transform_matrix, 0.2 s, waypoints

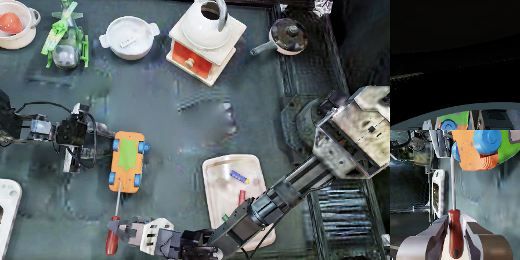R -222 50 70, 22 89 -40, 0 -41 -91, 16. L -37 58 14, -5 -91 -41, 98 -12 16, 22. Camera -253 3 713, 33 -18 -92, -7 -98 17
right matrix: 0.975 0.000 0.221 -0.222 -0.202 -0.406 0.891 0.050 0.090 -0.914 -0.396 0.070; gripper: 0.016
left matrix: 0.192 0.980 -0.050 -0.037 0.396 -0.124 -0.910 0.058 -0.898 0.155 -0.411 0.014; gripper: 0.022

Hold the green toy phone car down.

right matrix: 0.975 0.000 0.221 -0.222 -0.202 -0.405 0.892 0.050 0.089 -0.914 -0.395 0.070; gripper: 0.000
left matrix: 0.189 0.981 -0.044 -0.037 0.396 -0.118 -0.911 0.058 -0.899 0.155 -0.410 0.014; gripper: 0.000
